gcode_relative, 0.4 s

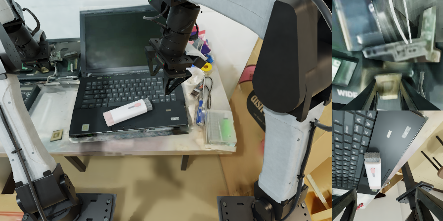R 284 19 174, -18 28 -94, -87 -49 2, 74. L 460 444 45, 19 6 -98, 25 -97 -1, 30. Camera -85 -3 570, 57 1 -82, 2 -100 0

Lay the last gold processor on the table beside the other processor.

T1 G91 G1 X0.0 Y0.0 Z0.0 A0.0 B0.0 C0.0 S73.9
T2 G91 G1 X-0.5 Y-1.1 Z30.3 A1.1 B-3.0 C0.2 S26.0
